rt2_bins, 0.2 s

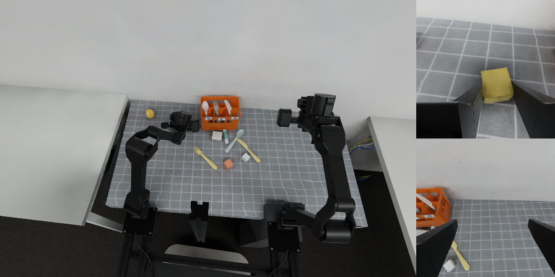R 351 -296 332, 76 0 -65, 2 -100 1, 86. L 458 193 35, 73 13 -67, 17 -98 0, 31. Camera -154 29 1009, 48 1 -88, 7 -100 2

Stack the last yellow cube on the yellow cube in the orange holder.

0 128 128 128 128 128 128 0 129 128 130 128 128 128 175
